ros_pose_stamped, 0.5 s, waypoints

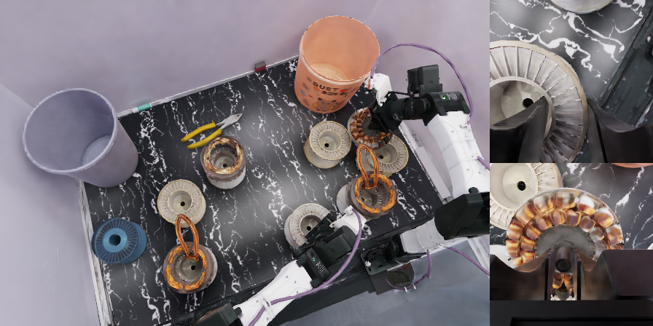R 377 -351 187, 45 32 -83, 55 -84 -2, 16. L 120 -108 104, 29 -58 -76, -89 -45 0, 39. Camera 122 145 1045, 29 -11 -95, -33 -94 0
right_pose: {position: {x: 0.3773, y: -0.3507, z: 0.1871}, orientation: {x: -0.918, y: -0.271, z: -0.275, w: 0.092}}
right_gripper: {position: 0.0158}
left_pose: {position: {x: 0.1201, y: -0.1077, z: 0.1041}, orientation: {x: 0.799, y: -0.493, z: 0.294, w: 0.180}}
left_gripper: {position: 0.0390}

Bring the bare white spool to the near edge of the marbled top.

right_pose: {position: {x: 0.3771, y: -0.3505, z: 0.1874}, orientation: {x: -0.917, y: -0.275, z: -0.272, w: 0.094}}
right_gripper: {position: 0.0000}
left_pose: {position: {x: 0.1203, y: -0.1040, z: 0.0854}, orientation: {x: 0.801, y: -0.478, z: 0.309, w: 0.183}}
left_gripper: {position: 0.0611}
